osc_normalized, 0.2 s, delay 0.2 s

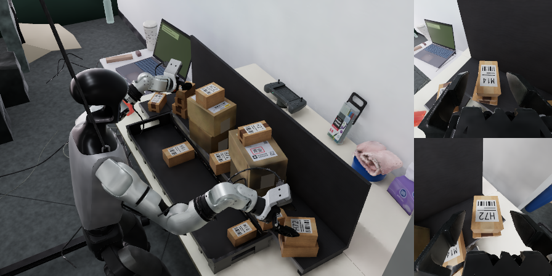R 391 -386 154, 75 -47 -47, -53 -85 0, 79. L 405 344 181, 77 45 -45, 51 -86 1, 67. Camera -117 -874 994, 35 69 -64, 89 -46 -1

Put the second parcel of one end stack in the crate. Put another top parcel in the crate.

[0.004, -0.008, -0.038, -0.001, -0.005, -0.002, -0.99, 0.011, 0.004, -0.033, 0.000, 0.000, 0.000, -0.67]
